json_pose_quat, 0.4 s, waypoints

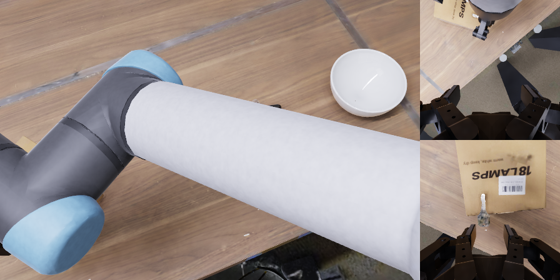R 421 159 149, 0 0 -100, 45 -89 0, 41. L 323 251 305, -4 0 -100, -66 -75 2, 85. Camera 149 15 802, 41 -18 -89, -40 -92 0
{"right": {"position": [0.421, 0.159, 0.149], "rotation": [0.001, 0.973, 0.233, -0.001], "gripper": 0.041}, "left": {"position": [0.323, 0.251, 0.305], "rotation": [0.005, 0.936, -0.350, -0.019], "gripper": 0.085}}

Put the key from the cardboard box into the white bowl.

{"right": {"position": [0.411, 0.166, 0.126], "rotation": [0.003, 0.969, 0.248, -0.002]}}
